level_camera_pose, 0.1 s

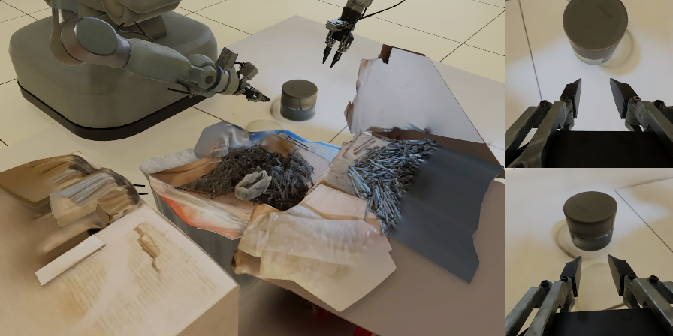R 46 783 1305, 64 58 50, 61 1 -79, 36. L 274 748 1484, -39 87 -31, -62 1 78, 37. Camera 906, 1 64 77, 100 -1 0
R511696576564558550561501421036 L569687621461587469438501578037

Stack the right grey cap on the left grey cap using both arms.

R512694577564557551562500421036 L567687621461587469439500579036
